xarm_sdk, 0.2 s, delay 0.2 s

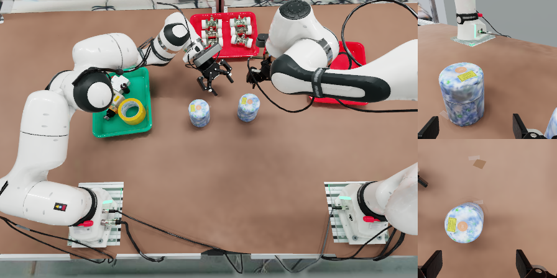R 392 -156 241, 0 0 -100, -9 -100 0, 89. L 460 -14 112, -69 -59 -42, -65 76 0, 89. Camera -62 34 1051, 31 2 -95, -2 -100 -3
right.set_servo_cartesian([391.6, -156.4, 241.1, -180.0, 0.1, -5.1])
right.set_gripper_position(850)
left.set_servo_cartesian([459.9, -14.1, 112.2, 179.5, -65.3, -139.4])
left.set_gripper_position(850)

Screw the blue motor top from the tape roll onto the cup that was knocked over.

right.set_servo_cartesian([391.6, -157.8, 240.1, -180.1, 0.2, -5.2])
left.set_servo_cartesian([457.7, -7.6, 118.3, 179.7, -66.2, -140.3])
